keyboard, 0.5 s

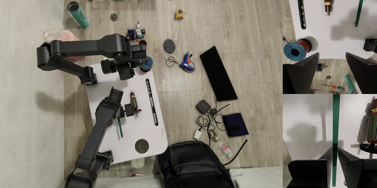R -134 805 -13, -1 100 -3, 98 2 21, 9. L -90 711 218, -3 100 -1, -97 -3 -24, 56. Camera 872, 0 99 12, 100 0 0

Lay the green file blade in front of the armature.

R> a2 f42 s1 e1 x6
